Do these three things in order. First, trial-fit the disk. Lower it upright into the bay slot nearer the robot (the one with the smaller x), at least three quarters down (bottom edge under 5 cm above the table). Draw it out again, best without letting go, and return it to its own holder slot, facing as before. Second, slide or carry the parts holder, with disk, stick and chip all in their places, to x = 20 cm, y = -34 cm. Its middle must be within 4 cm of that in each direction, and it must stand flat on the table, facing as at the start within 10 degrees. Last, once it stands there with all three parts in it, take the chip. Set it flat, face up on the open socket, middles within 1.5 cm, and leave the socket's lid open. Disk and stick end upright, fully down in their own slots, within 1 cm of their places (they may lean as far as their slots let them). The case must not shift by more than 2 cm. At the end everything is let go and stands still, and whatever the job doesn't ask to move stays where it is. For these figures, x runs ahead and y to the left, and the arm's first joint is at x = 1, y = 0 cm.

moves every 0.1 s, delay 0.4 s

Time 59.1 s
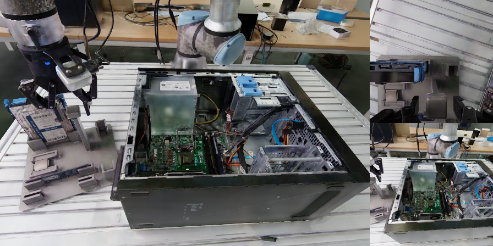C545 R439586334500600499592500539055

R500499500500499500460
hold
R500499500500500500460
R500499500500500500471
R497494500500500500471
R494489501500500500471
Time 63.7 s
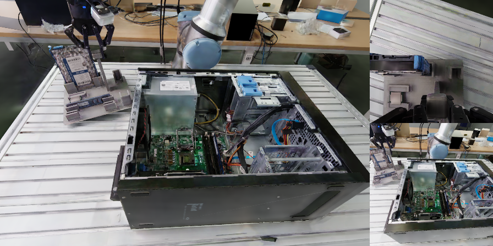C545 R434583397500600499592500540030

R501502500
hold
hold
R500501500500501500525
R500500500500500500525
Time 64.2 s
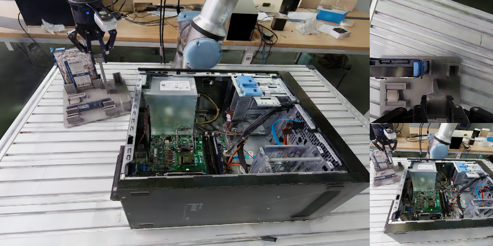C545 R435585397500600499592500540030

R500500500500500500525
R500499500500500500525
R500499500500500500522
R500499500500500500506
hold
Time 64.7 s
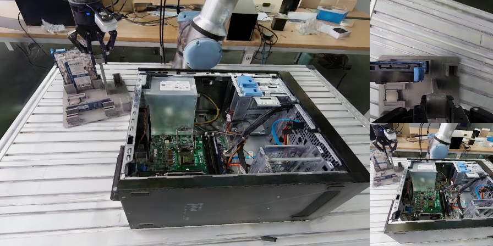C545 R436585397500600499592500540032

hold
R503496490
R511489471
R515486462
R514488466
R510492476
R506496486
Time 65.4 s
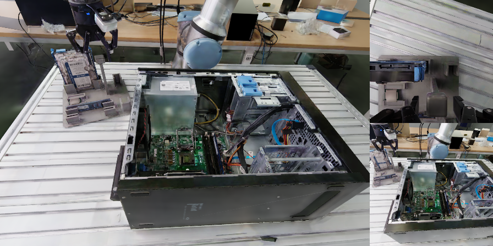C545 R436585395500600499592500540055

R503498493
R502499497
hold
hold
hold
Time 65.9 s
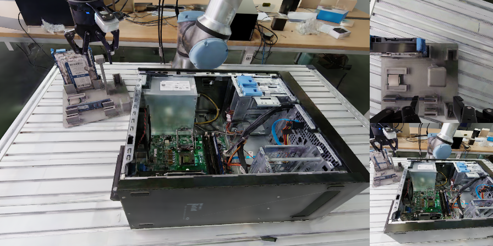C545 R439582387500600499592500540055

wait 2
R493504499501500500500
R476513496503500501500
R454528491506500502500
R434544485509500504500
R423559481510499505500
R424565479510499505500
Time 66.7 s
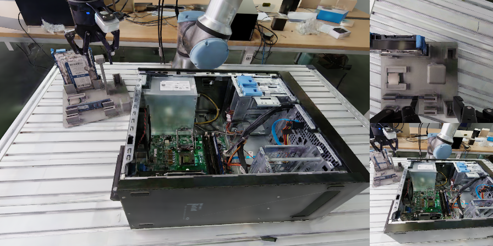C545 R439582387500600500592500539055

R438559482509499504500
R458543487506500503500
R475528492504500502500
R487515496
R494508498
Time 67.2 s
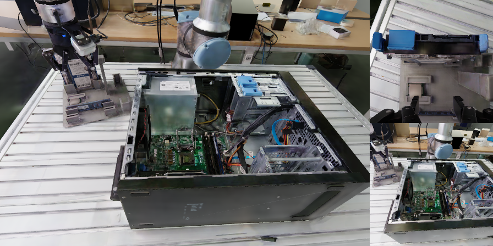C545 R419596382496600509592500540055

R497504499
R499502499
hold
hold
hold
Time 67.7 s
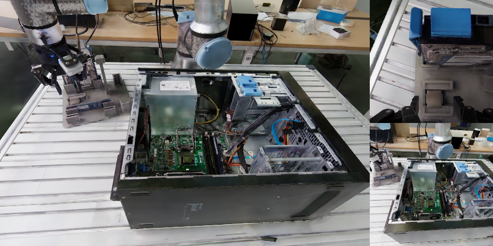C545 R413603380494599512592500540055

hold
R500511500
R500532501
R500543501
R501539502
R502528502
R502516501
R502508501
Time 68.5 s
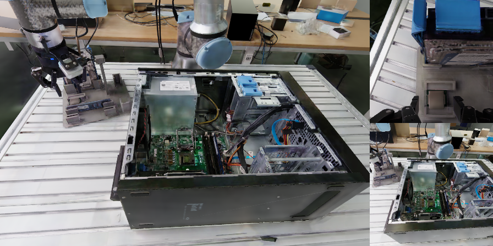C545 R412607380494599512592501540055

R501504501
R501502501
hold
hold
hold
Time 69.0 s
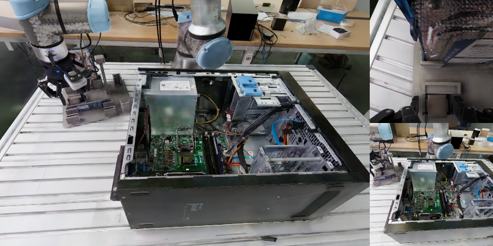C545 R413614380494599512592501540055

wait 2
R500500500500500500460
R500499500500500500460
R500500500500500500460
hold
R500500500500500500460
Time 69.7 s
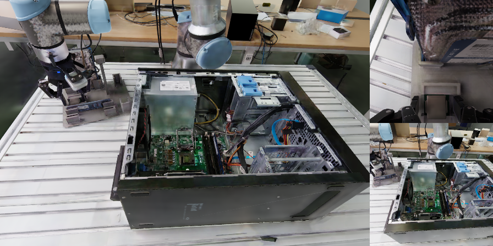C545 R413614380494599512592500540055

R500500500500500500464
R500500500500500500464
R500500500500500500464
R499494500
R498477500
